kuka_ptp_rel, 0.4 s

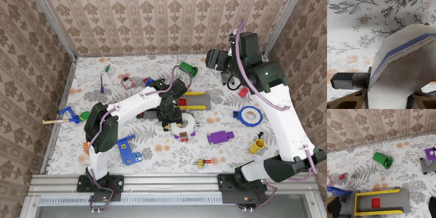R joints 22 81 105 -61 11 25, 354 -195 387, 80 11 -59, -4 -97 -23, 82. L joints -48 112 96 -67 15 -53, 229 -21 110, -15 -25 -96, 8 -97 24, 32. Camera -158 1 948, 49 3 -87, 0 -100 -3

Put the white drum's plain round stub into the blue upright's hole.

R: PTP_REL {A1 14.61, A2 -5.85, A3 -11.49, A4 8.97, A5 13.42, A6 10.17}
R: GRIP(81.9)
L: PTP_REL {A1 4.97, A2 -2.03, A3 -0.22, A4 0.60, A5 6.38, A6 -5.71}
L: GRIP(0.0)
